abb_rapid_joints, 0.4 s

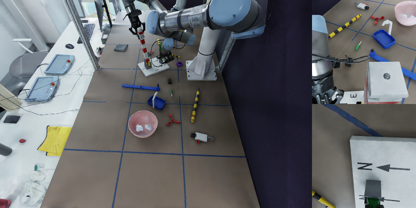R joints 17 -36 87 -126 84 -45, 366 -75 83, 18 -51 -84, 86 50 -12, 16. L joints -42 -188 -36 -41 -115 -157, 529 -16 328, -36 50 -79, 86 50 -7, 34. Camera 360 1117 1016, 3 -58 -82, -100 -4 -2
T_ROB_R: MoveAbsJ [16.8,-35.6,87.5,-126.5,83.6,-45.3], vmax, fine, tool0;
T_ROB_R: g_MoveTo 15.9;
T_ROB_L: MoveAbsJ [-42.3,-187.8,-36.4,-41.3,-114.5,-157.2], vmax, fine, tool0;
T_ROB_L: g_MoveTo 34.4;

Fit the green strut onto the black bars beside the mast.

T_ROB_R: MoveAbsJ [18.8,-31.8,81.6,-128.8,88.1,-50.7], vmax, fine, tool0;
T_ROB_R: g_MoveTo 0.0;
T_ROB_L: MoveAbsJ [-40.3,-186.9,-40.6,-39.6,-112.7,-161.2], vmax, fine, tool0;
T_ROB_L: g_MoveTo 34.6;
